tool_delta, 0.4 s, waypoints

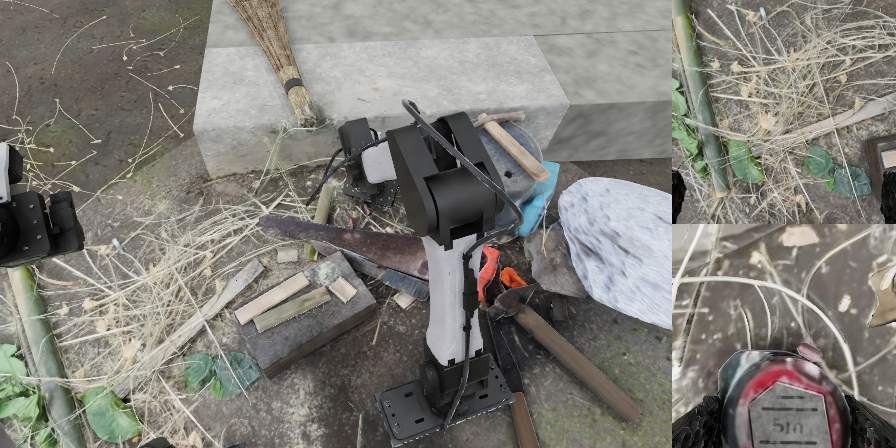R 83 752 599, 16 85 50, 94 3 -35, 59. L -352 439 268, -15 90 42, 94 0 33, 94. Camera 795, 0 83 56, 100 0 0

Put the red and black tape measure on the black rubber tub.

R528496468501502500459 L500500500
